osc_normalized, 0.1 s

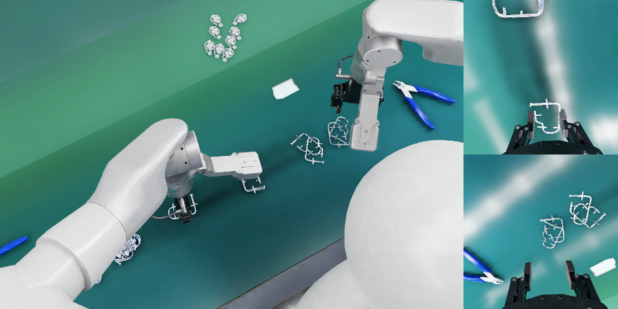R 378 -237 100, 0 0 -100, 54 84 0, 46. L 383 130 33, 0 0 -100, -98 22 0, 33. Camera 19 227 1221, 32 -18 -93, -49 -87 0

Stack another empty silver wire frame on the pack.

[0.000, 0.000, 0.000, 0.000, 0.000, 0.000, -0.28, -0.002, -0.020, 0.005, -0.002, 0.003, -0.091, 0.15]
